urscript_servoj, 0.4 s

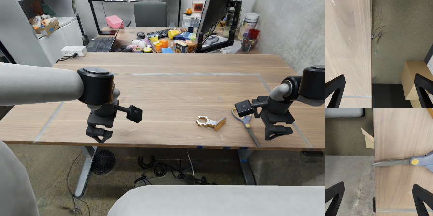R joints -57 81 -69 -131 -7 43 -64, 393 -273 109, 1 -7 -100, 100 -3 1, 89. L joints -75 67 -89 -128 -8 58 -65, 376 251 117, -1 24 -97, -100 -4 0, 89. Torso joints 678. Base. Camera 62 60 535, 70 0 -72, 1 -100 0
servoj([-0.9954, 1.4097, -1.2001, -2.2812, -0.1208, 0.7420, -1.1237]) # right
rq_move(2) # right
servoj([-1.3155, 1.1749, -1.5524, -2.2338, -0.1452, 1.0079, -1.1423]) # left
rq_move(2) # left
set_torso([0.678])
set_base([0.000, 0.000, 0.0000])

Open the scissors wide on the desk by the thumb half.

set_base([0.020, 0.004, 0.0000])
